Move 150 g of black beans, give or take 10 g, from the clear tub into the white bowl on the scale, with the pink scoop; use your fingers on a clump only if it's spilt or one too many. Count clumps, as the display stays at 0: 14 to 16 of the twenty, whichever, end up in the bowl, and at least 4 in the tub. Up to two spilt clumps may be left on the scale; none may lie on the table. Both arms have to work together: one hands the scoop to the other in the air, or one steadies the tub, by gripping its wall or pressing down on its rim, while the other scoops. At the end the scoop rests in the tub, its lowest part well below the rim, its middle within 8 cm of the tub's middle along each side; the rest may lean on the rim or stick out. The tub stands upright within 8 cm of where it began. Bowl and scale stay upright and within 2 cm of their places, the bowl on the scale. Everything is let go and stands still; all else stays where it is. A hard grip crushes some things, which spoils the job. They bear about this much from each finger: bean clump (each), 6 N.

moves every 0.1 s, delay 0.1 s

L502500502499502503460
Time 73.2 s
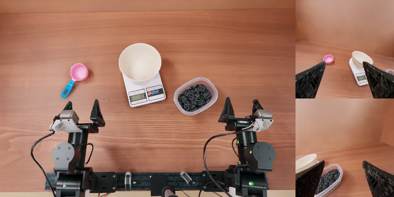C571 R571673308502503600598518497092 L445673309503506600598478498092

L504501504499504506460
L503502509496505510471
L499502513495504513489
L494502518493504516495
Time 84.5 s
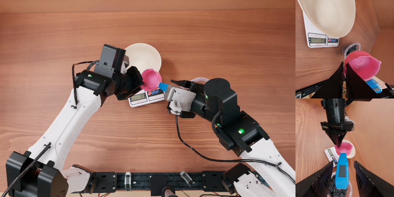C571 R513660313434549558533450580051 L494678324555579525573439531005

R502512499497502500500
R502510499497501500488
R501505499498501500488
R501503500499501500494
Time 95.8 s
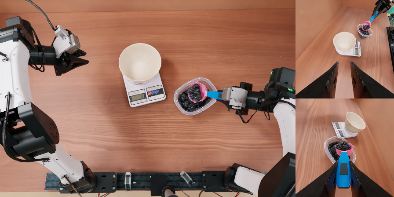C571 R556685316430562537517464592027 L447665342574562525532500405030

R475477513501508501490
R469477517500510501490
R459481519498512503490
R454488521496515504490
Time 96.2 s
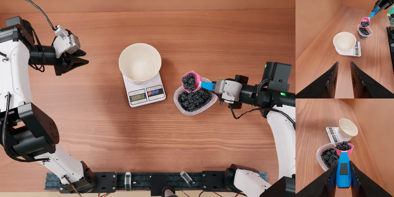C571 R546674323432556546521454587027 L447665342574562525532500405030

R449497523494516505490
R449507524492518505490
R450514527493519505490
R451522531493520504490
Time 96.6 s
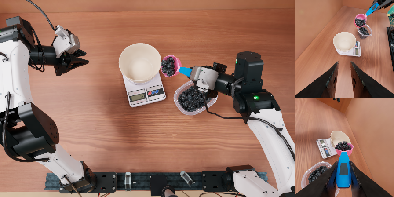C571 R525666332431547554530451582027 L447665342574562525532500405030

R452529531493520502490
R453530531495520501490
R459527529500517496490
R464521528504514491490
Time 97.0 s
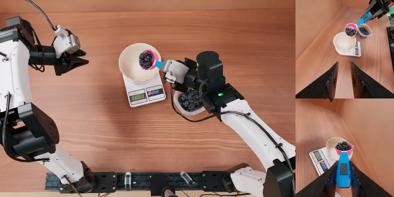C571 R506675339435548558539456581027 L447665342574562525532500405030

R474518522506510483490
R480517518507507477490
R486515513509505471490
R488514511512504468490
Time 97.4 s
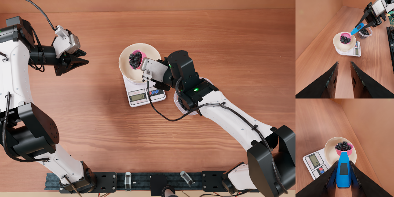C571 R497681342446559560533450580027 L447665342574562525532500405030

R489511509514503465490
R490508509515503463490
R491504509516504463490
R492500509517504463490
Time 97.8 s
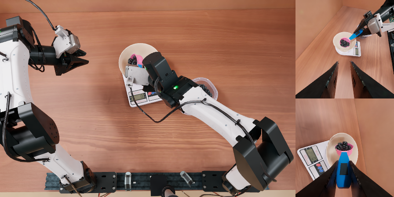C571 R490685341465570563512437577027 L447665342574562525532500405030

R493499508517504462490
R493498508517504462490
R492497507517504462490
R491496506517504462490
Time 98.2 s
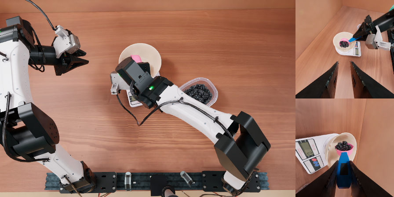C571 R485686340488572568487431571027 L447665342574562525532500405030

R490496505517503463490
R490497504517503463490
R494497503515502468490
R496496503514502473490
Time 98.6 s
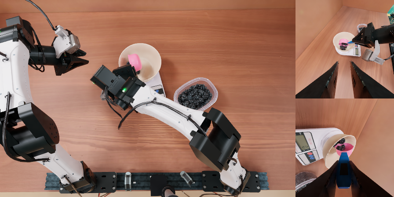C571 R480687340510566574463433565027 L447665342574562525532500405030

R504490503511501482490
R508485502508500489490
R517478501506500493490
R525469500505500495490
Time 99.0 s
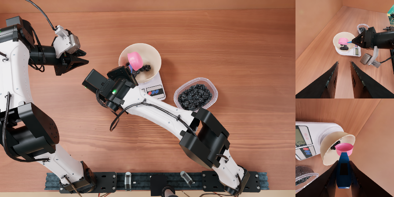C571 R480685340516563576456435562027 L447665342574562525532500405030

R536461500504500498490
R544458502503501500490
R553465498501501498490
R555473492500500496490
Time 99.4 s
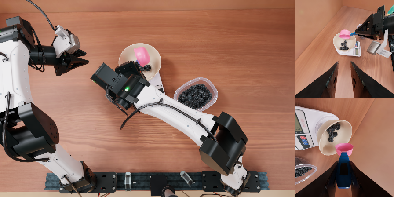C571 R491673340514563577459433562027 L447665342574562525532500405030

R559482479496498491490
R562488471494498487490
R564494466491497484490
R563497466490497483490
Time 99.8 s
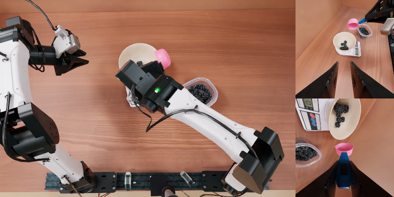C571 R510667330517568571454442567027 L447665342574562525532500405030

R562504467488496481490
R560509468486496481490
R554518473486496481490
R547523477486496482490
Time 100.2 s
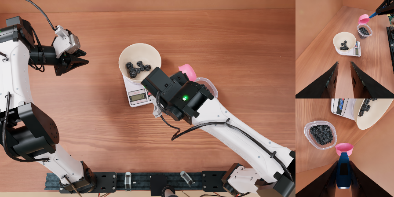C571 R529668319526576559445461574027 L447665342574562525532500405030

R535523485489497484490
R527520490493498487490
R517512496497498490490
R513506498500498492490
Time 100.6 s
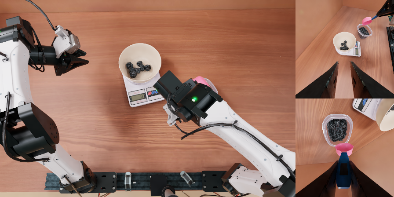C571 R536674315532580551441474577027 L447665342574562525532500405030

R510502500501498493490
R510502500501499494490
R509502501501499494490
R509502501502499494490
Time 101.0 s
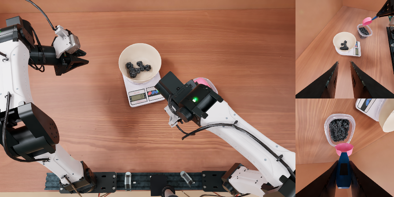C571 R537675314532580550440476577027 L447665342574562525532500405030

R507500501502499495490
R506498502503500496490
R504497503502500497490
R502498502
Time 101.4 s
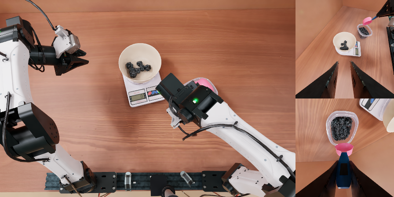C571 R539675314535578551439478576027 L447665342574562525532500405030

hold
hold
hold
hold
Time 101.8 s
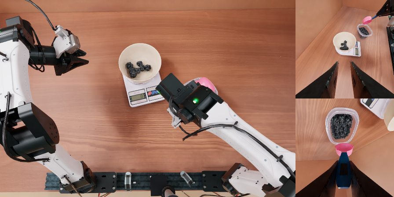C571 R539675314536578552438478576027 L447665342574562525532500405030

R502502503502501498490
R505503505505501495490
R507513506506501492490
R507522505506501489490
R505530503505501490490
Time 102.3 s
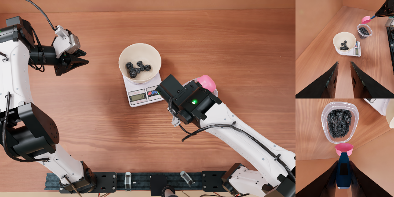C571 R541678317540572556438476575027 L447665342574562525532500405030

R504536501503500490490
R500537497501499493490
R497536495499499495490
R496530495498499497490
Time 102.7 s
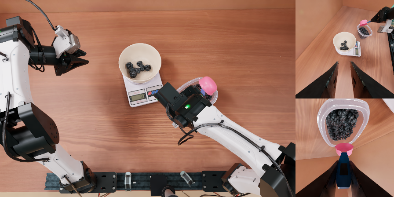C571 R542688318544567560437476574027 L447665342574562525532500405030

R497530493496499498490
R496526492495500500490
R495524490494501502490
R490523487491498504490
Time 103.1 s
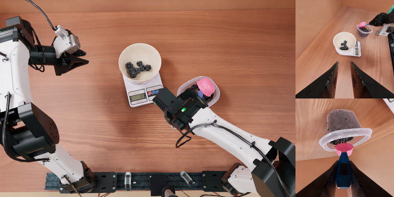C571 R541692318545566560437477574027 L447665342574562525532500405030

R486522485487495505490
R485521483484492511490
R486519481482490517490
R488512482483489526490
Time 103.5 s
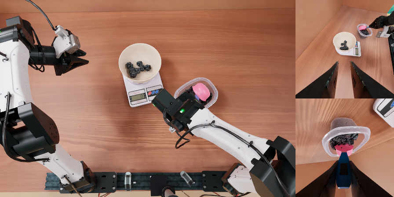C571 R538697314536576555435479573027 L447665342574562525532500405030

R491504485485489534490
R491502487487489538490
R489502487487488539490
R488501488486488538490
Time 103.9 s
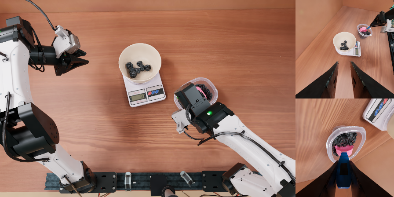C571 R541695314511585551442464573027 L447665342574562525532500405030

R487499489485488538490
R486497492484488538490
R485494494484488538490
R485492496483490539490
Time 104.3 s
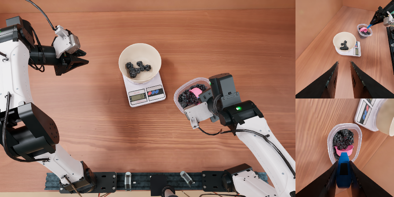C571 R547695314480589541457455578027 L447665342574562525532500405030

R485490501483492540490
R489490503485499541490
R492491503487506542490
R493492499491510541490
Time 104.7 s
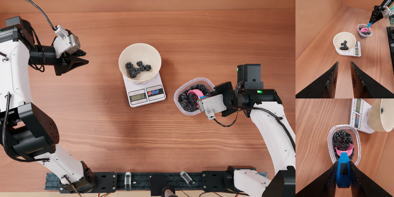C571 R551696316454584529477457587027 L447665342574562525532500405030

R493492496494513540490
R493491491497512538490
R494488490498511535490
R494479493499508531490
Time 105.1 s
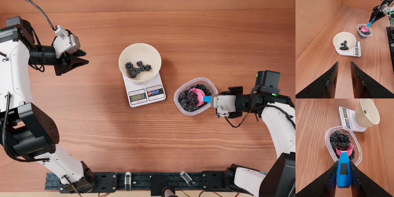C571 R556697315437569536504457590027 L447665342574562525532500405030

R495472496500506527490
R495468498500504522490
R496467501499502517490
R496468505501501512490
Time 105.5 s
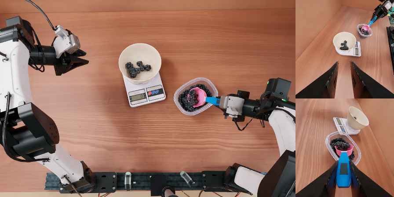C571 R557694313430561538517462591027 L447665342574562525532500405030

R497469509503501509490
R496477506503500508490
R495480505503500508490
R495482505503500508490
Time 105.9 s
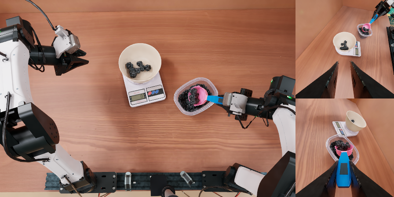C571 R557690313429559538519464591027 L447665342574562525532500405030

R495482505503500508490
R495482505504500508490
R495483505504500507490
R495485504503499507490
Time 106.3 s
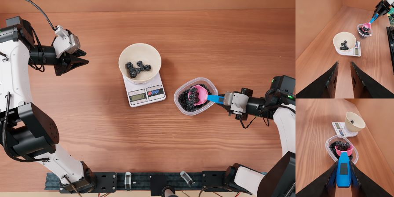C571 R557688314428557539520463591027 L447665342574562525532500405030

R496489503502500505490
R497493502502500503490
R498498501
hold
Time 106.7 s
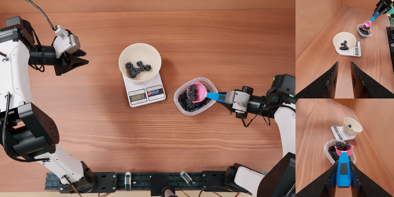C571 R556685314425553540522463590027 L447665342574562525532500405030

hold
hold
hold
hold
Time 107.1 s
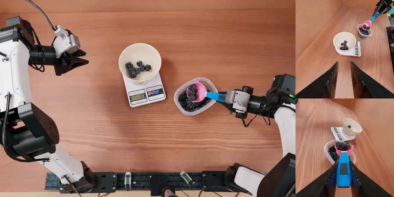C571 R556685315425553540522463590027 L447665342574562525532500405030

R500502499
R500502498
R500502499
R500502499
R498499499498501500490
R496497501497502500490
R491490504497505500490
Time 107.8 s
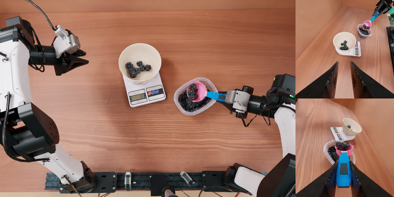C571 R556684315425553541523463590027 L447665342574562525532500405030

R484485507497507500490
R474482510496509501490
R467484511494511503490
R459489516492513504490
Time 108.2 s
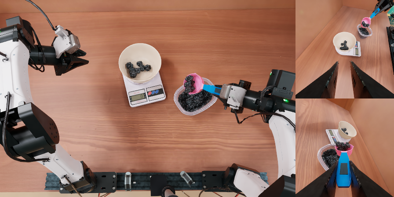C571 R548676320428550548525454585027 L447665342574562525532500405030

R454493520491515504490
R451499524491517505490
R451504527491519504490
R452511530491520504490
